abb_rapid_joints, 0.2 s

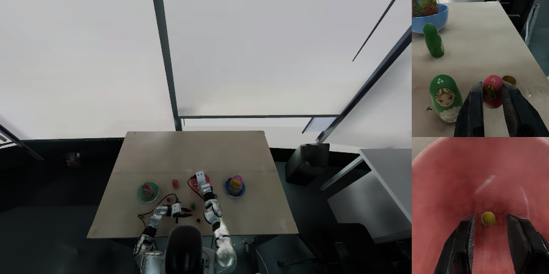R joints -87 -2 26 83 42 48 -3, 435 -36 32, 53 13 -84, 24 -97 0, 29. L joints -23 33 -17 9 -21 1 -72, 246 21 66, 1 -98 -20, -100 -1 1, 16. Camera -46 -45 1077, 65 -2 -76, -1 -100 2
T_ROB_R: MoveAbsJ [-87.4,-1.8,25.7,82.6,41.9,47.8,-3.3], vmax, fine, tool0;
T_ROB_R: g_MoveTo 29.1;
T_ROB_L: MoveAbsJ [-23.5,33.5,-17.2,9.2,-21.2,0.5,-71.7], vmax, fine, tool0;
T_ROB_L: g_MoveTo 16.0;

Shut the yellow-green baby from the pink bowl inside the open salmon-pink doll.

T_ROB_R: MoveAbsJ [-87.4,-1.7,25.7,82.6,41.8,47.8,-3.2], vmax, fine, tool0;
T_ROB_R: g_MoveTo 28.0;
T_ROB_L: g_MoveTo 2.2;
